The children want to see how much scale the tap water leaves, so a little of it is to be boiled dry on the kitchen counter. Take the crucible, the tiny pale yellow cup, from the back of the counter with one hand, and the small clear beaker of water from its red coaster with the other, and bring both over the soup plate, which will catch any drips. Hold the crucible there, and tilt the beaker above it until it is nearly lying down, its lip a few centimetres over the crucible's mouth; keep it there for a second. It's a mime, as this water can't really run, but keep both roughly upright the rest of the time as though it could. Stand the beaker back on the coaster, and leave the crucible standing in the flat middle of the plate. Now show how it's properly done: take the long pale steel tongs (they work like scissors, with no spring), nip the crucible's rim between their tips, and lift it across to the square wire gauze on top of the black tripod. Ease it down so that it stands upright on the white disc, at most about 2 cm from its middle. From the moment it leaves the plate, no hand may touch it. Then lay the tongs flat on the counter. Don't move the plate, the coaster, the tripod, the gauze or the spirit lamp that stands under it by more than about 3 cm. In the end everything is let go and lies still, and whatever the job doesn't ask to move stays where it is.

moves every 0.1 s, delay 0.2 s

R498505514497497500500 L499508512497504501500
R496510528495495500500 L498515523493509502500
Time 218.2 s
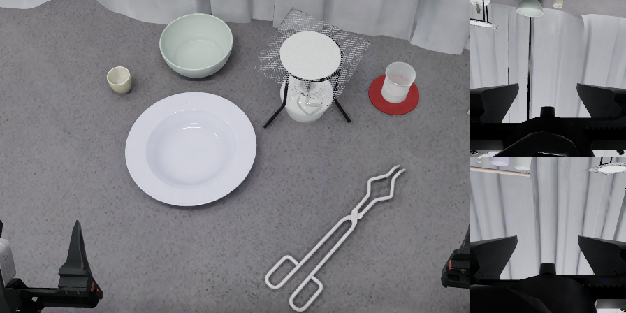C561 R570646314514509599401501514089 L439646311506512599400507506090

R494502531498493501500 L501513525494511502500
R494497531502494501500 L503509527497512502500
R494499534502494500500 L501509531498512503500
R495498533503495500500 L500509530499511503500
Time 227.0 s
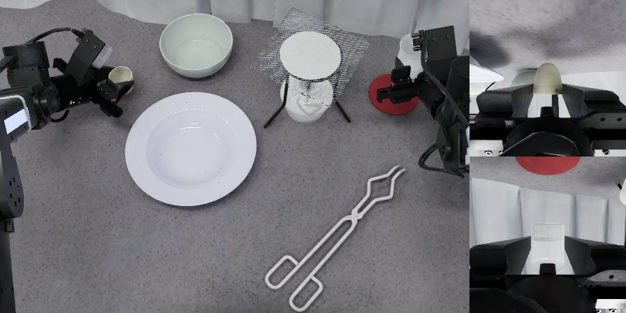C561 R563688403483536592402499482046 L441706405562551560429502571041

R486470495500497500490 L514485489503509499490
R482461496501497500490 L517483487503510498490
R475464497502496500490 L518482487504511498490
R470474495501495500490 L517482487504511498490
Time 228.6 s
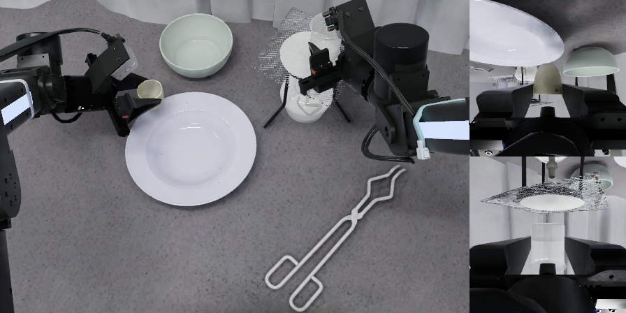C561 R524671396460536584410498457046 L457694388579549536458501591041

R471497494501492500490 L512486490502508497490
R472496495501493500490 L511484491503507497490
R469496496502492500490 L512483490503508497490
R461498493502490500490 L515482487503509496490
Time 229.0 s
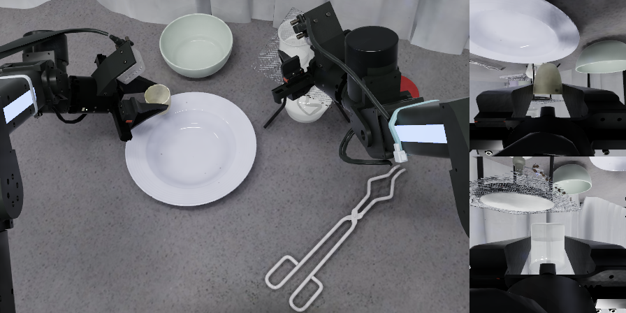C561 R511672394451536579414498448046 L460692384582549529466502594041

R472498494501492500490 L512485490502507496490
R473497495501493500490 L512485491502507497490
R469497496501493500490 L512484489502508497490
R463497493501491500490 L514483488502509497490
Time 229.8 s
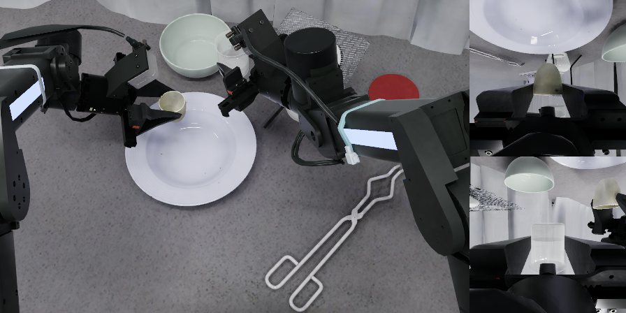C561 R487673391438536569425498434046 L467687376586548515482502598041

R482497496501495500490 L508487494502504496490
R487497497502496500490 L507488495502504497490
R490497498502496501490 L506488497502503497490
R491496499501497501490 L505489497502503496490
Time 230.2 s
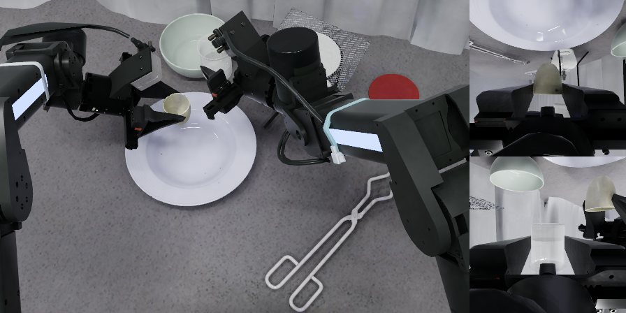C561 R482673389435537566428498430046 L469685374587548512486501599041

R490495499501497501490 L505489498502503496490
R490495498502497500490 L505489498501502496490
R490496498502496500490 L506490497501502497490
R493496499501497500490 L505491498501502497490
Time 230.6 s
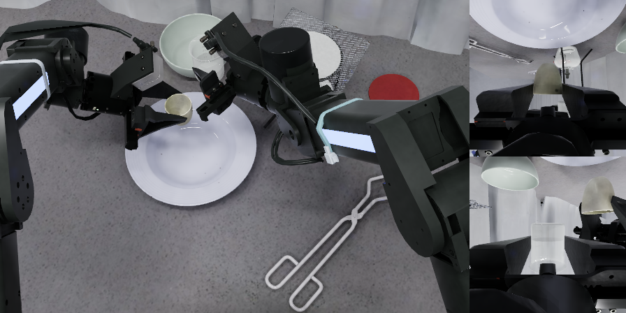C561 R478673389433536565430498429046 L470684373588547510489501599041

R496496499 L503491499501502497490
R498496499 L502491500502501497490
R498496499 L502493500501501497490
R498496500 L502493501501500497490
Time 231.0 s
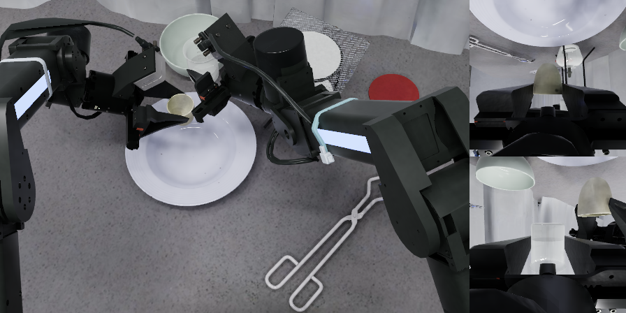C561 R477673389432537564431499428046 L471684372588548508490501600041

R498496500 L502492501501500497490
R498496500 L501494500501500497490
R499497500 L501495500
R499497500 L500497501
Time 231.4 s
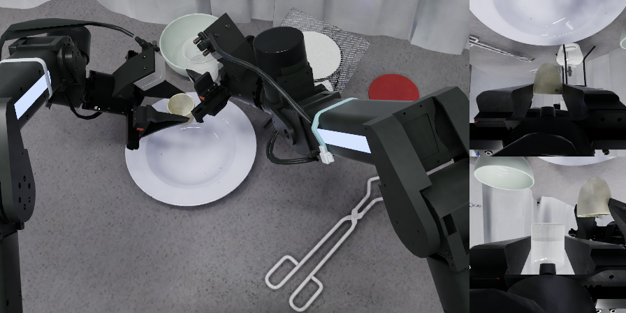C561 R476673389432536563432499427046 L471683372589546508491500600041

R500498500
R500498500
hold
hold
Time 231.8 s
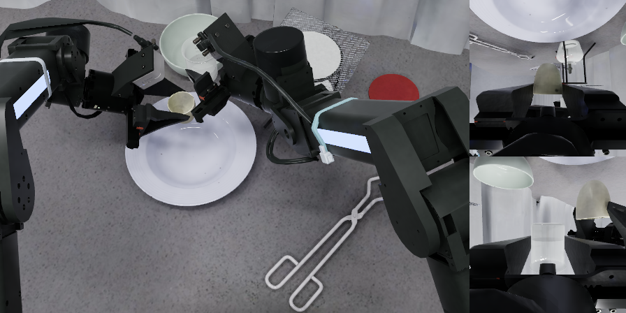C561 R476673389431536563432499427046 L471682372589545509491500600041

hold
R501499501507498497490
R502499502513495493490
R502500502517494490490
R504503502517494488490
R504505501517494488490
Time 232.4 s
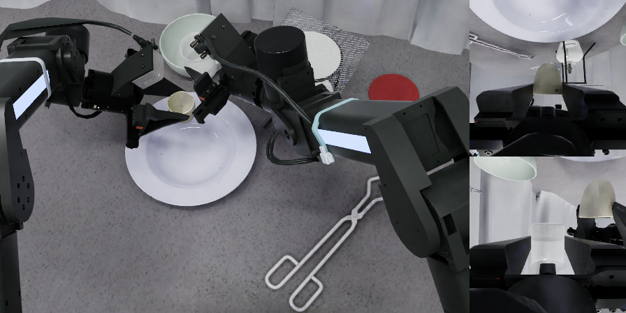C561 R476670389430531564436514424046 L471682372589545509490500600041

R504505501516494488490
R503504500517495488490
R502504500517495488490
R502504500517495488490
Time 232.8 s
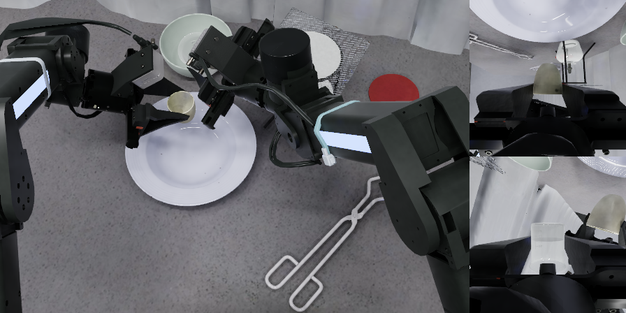C561 R477669390429527565447540425046 L471682372589545509490500600041

R502504500516495488490
R501504499516495488490
R501504499517496488490
R500504498517496488490
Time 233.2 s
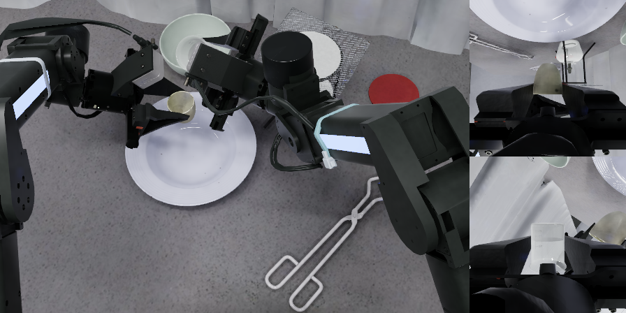C561 R476668390428523566459563434046 L471682372589545509490500600041

R498504498517496488490
R497503497516496487490
R497504496516496487490
R497504497517497488490
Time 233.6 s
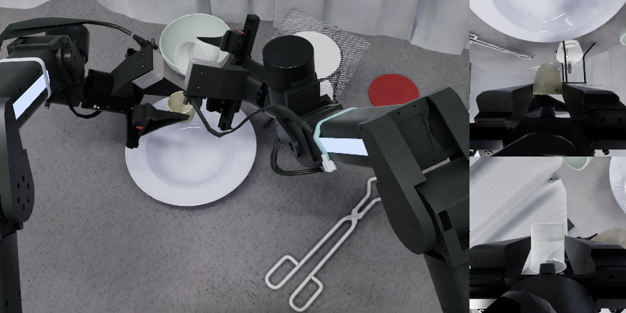C561 R475667390427519566474581448046 L471682372589545509490500600041

R497503497517497488490
R496504496517498488490
R496504496516498487490
R496504496516498487490
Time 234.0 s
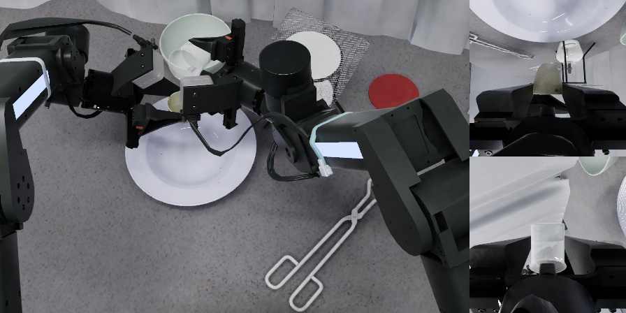C561 R473665389426514566489594468046 L471682372589545509490500600041

R497504496517499488490
R499505497510500492490
R500506499503500496490
R502507500
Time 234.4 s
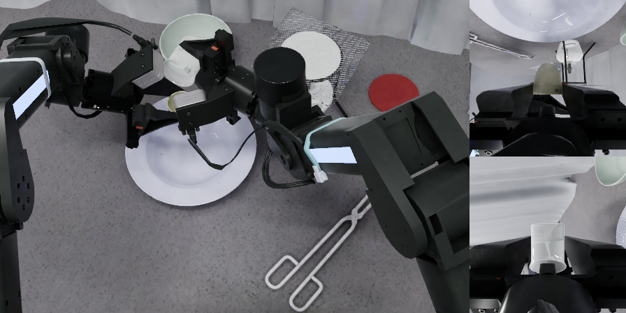C561 R472664387426511566502599486046 L471682372589545509490500600041

R502507500
R502507501
R502507501
R502506500
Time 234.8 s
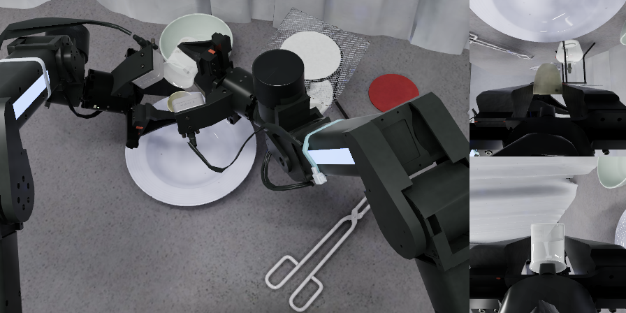C561 R471664387426511566504599488046 L471682372589545509490500600041

R502503501
R501502501
R501502500
hold
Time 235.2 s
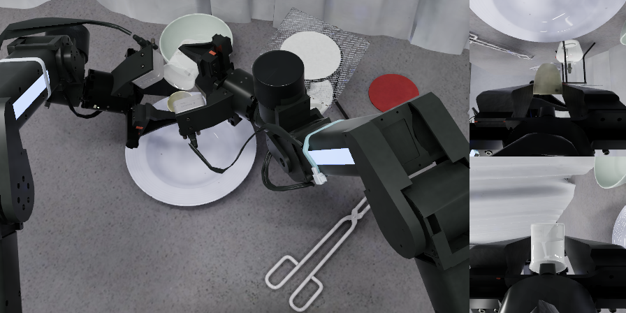C561 R472665387426512566505599487046 L471682372589545509490500600041

hold
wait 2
R502501502493501505490
R504502504487502509490
R506502505483503511490
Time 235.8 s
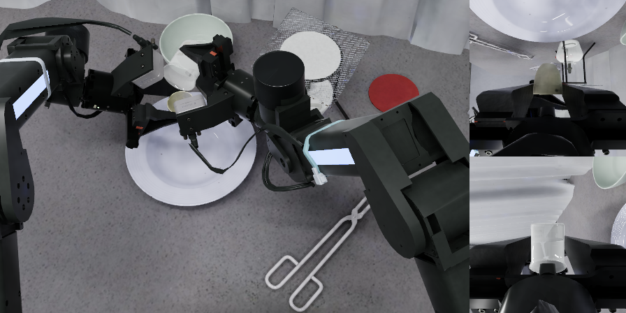C561 R472666387426513566503599484046 L471682372589545509490500600041

R505501505481503512490
R504500504481502513490
R503498504482502513490
R503497503482503513490
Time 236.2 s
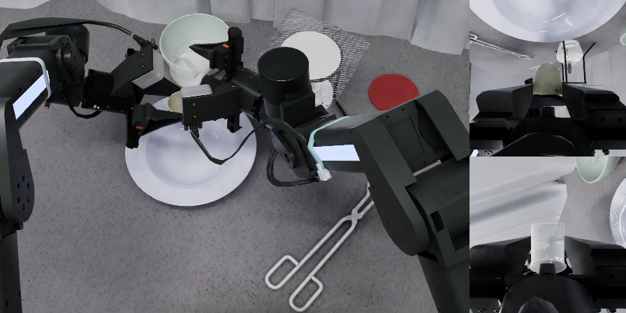C561 R475668389428518567490593465046 L471682372589545509490500600041

R502497502482503513490
R501497502482503513490
R501494502483504513490
R501494501483504513490
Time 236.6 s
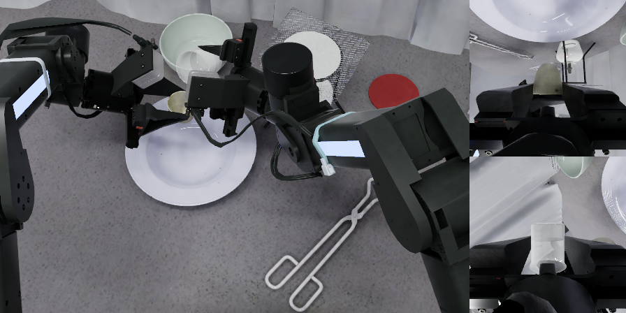C561 R477671390429523566472577443046 L471682372589545509490500600041

R500494501483504513490
R500495502483505513490
R499494501483505513490
R499493501483505513490
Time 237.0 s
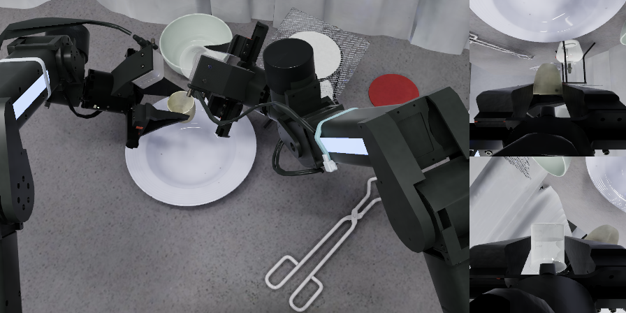C561 R478673390430527565456556430046 L471682372589545509490500600041

R498493501483505513490
R498493501483506513490
R497493500483506513490
R497492500484506512490
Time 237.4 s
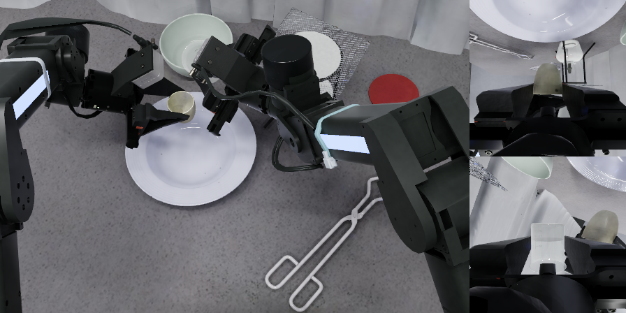C561 R478674390430532564443531423046 L471682372589545509490500600041

R497491499485506512490
R508491498488507510490 L500502500
R519491497490507508490 L500505500
R531491498495506505490 L500509500499500501490
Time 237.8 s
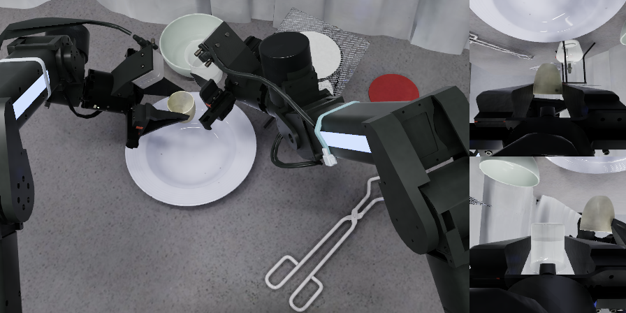C561 R478674388431535564434506425046 L471682372589545509490500600041

R536491499499505503490 L500514500
R536490498501504502490 L500516499
R520490498502501502490 L500511500
R520489498503501501490 L500512500
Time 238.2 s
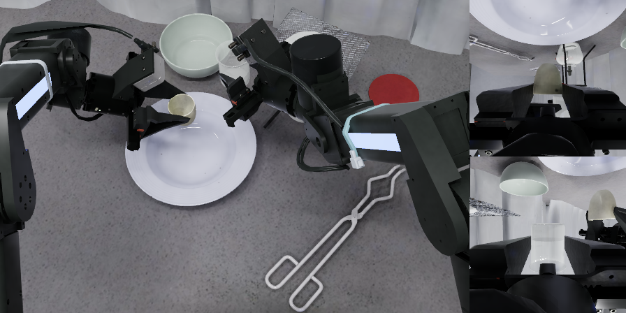C561 R492674387436537567427498432046 L471685372589545508490501600041

R526490496503501501490 L500516500
R536490498503503500490 L500519500499500502490
R526490500504502500490 L500515499
R524490498504501500490 L500515499
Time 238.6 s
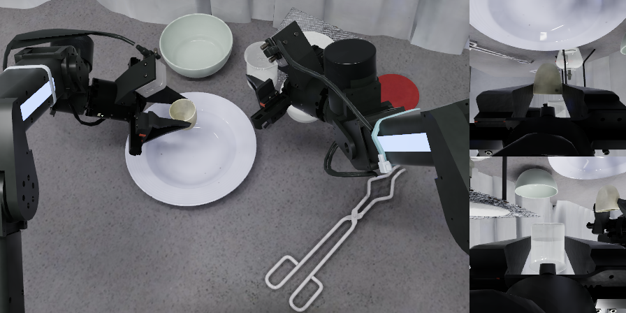C561 R502674385438537569425497434046 L471688373589545508490500600041

R527490496504501500490 L500516500
R536490497503502500490 L501520499500500503490
R526490499503501500490 L501516499
R524491498503501500490 L501515500
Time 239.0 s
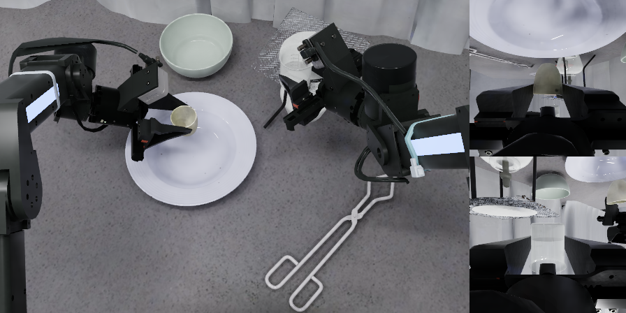C561 R516673384442537573421497439046 L471694372589546508490501600041

R527492496503501499490 L501518499
R535491497504502499490 L500520499
R525491498504501499490 L500515499
R524491498504501499490 L500515499499500502490
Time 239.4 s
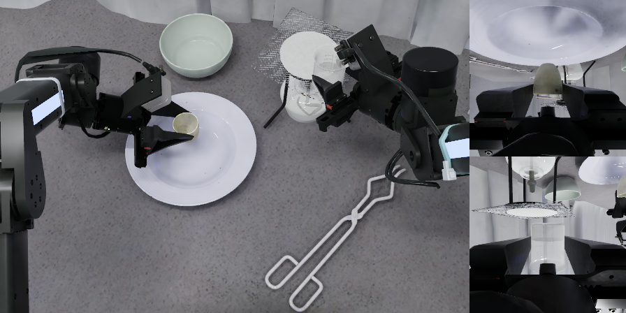C561 R526673383445537575419497442046 L471698372588546509490500600041

R528492497503501500490 L500517500
R536492497503502499490 L500520500499500503490
R525492498503501499490 L501515499
R520499501503502499490 L501513500
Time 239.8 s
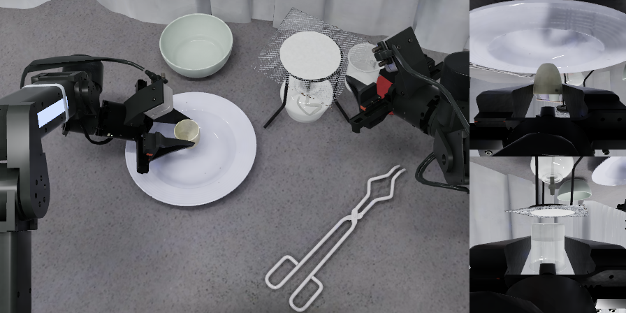C561 R539672382449536578416497446046 L471703372588547508490501600041

R524507504502504499490 L501514500
R527509506502505499490 L501516499
R520516511502506499490 L501513499
R514521517503508499490 L500510500
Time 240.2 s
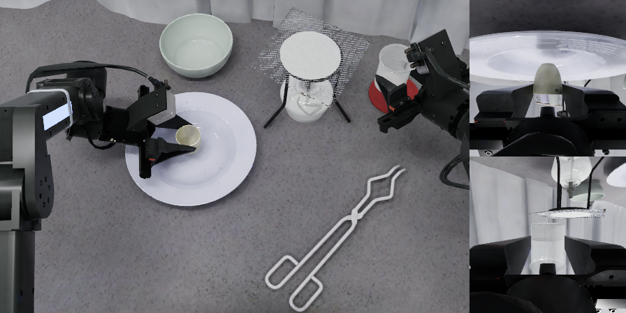C561 R549674382454536581413498451046 L471707372587548508490501600041

R514525520503509499490 L501509500
R509512514503506500490 L501507499
R506510516503506500490 L501506499
R506515522503507499490 L501505499
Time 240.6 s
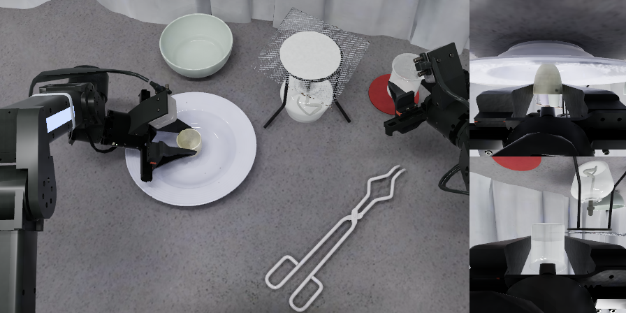C561 R556685387462537585408498460046 L471709373587548508490501600041

R506525524502509499490 L501505499
R504517517501506500490 L501505499
R503515518502506500490 L501505498
R504517524503507499490 L500503499
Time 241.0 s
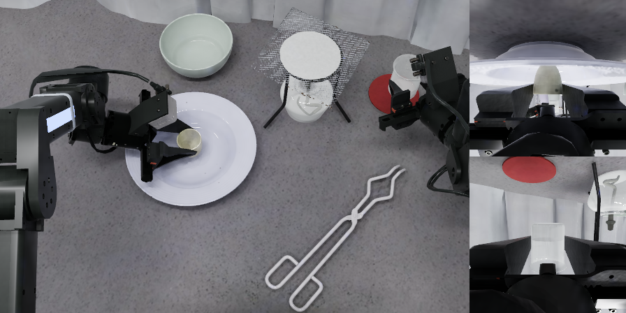C561 R559695394472537588405498470046 L471710372587548508490501600041

R503524525502508499490
R501517517501506500490
R501513514502504500490
R502513514502504499490
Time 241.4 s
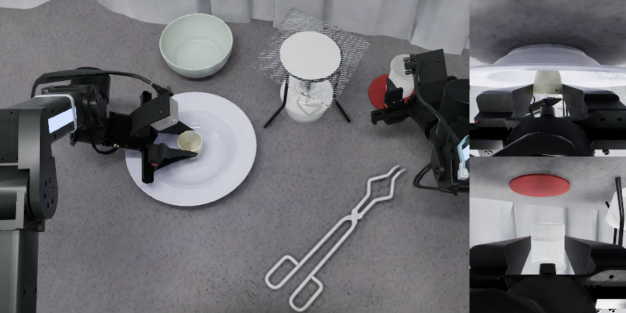C561 R561703401480536591402498480046 L471710372587549508490501600041

R502515512501504499490
R500512510501503499490
R499508508
R499506505
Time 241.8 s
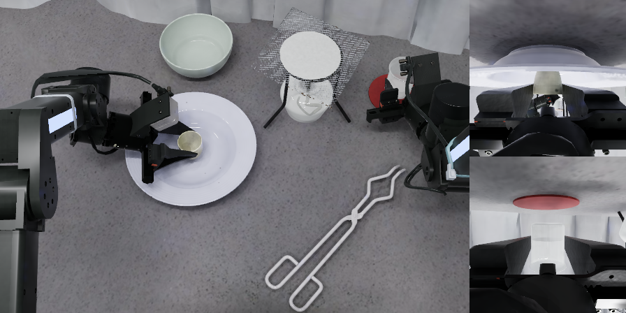C561 R562709405485536592401498485046 L471711372587549508490501600041

R499506504
R499505503501500500490
R499505503
R499504503
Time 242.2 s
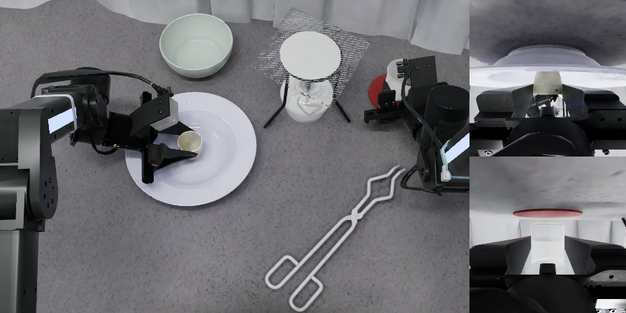C561 R562713406486536592401498485046 L471711372587549508490501600041

R499504503502501499490
R499501503
R498500501
R498500501500499499525 L500500500500500501522
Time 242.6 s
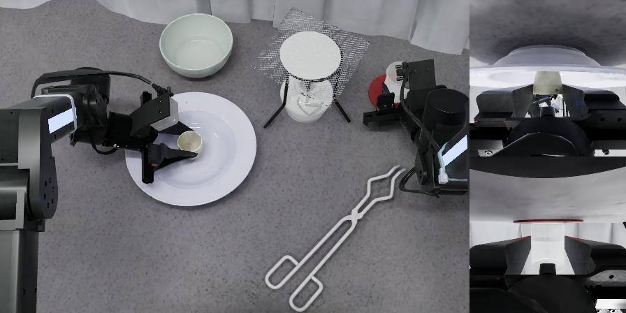C561 R562715407486535593401498486046 L471711372587549508490501600041

R498500500500499499525 L500500500500500501522
R499501500500500499520 L500500500500500500518
hold
hold
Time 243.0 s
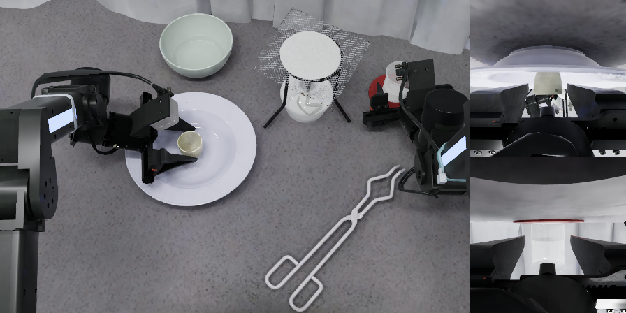C561 R562715407487535593401498486069 L471711372587549508490501600061

hold
hold
hold
hold
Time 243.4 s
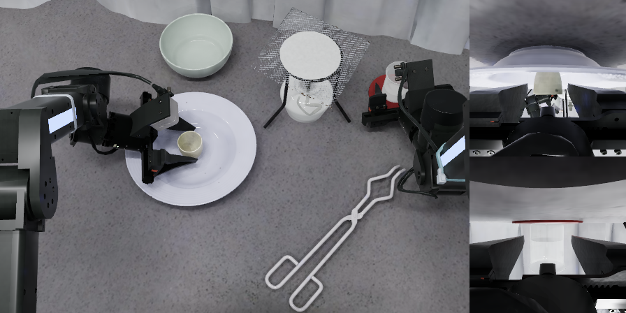C561 R562715407486535593401499486069 L471711372587549508490501600061

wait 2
R502493487 L491491499
R504486474 L481482498
R504484481 L483483499
R501481482503498500500 L485484497501501500500
R497485472500496500500 L489485492
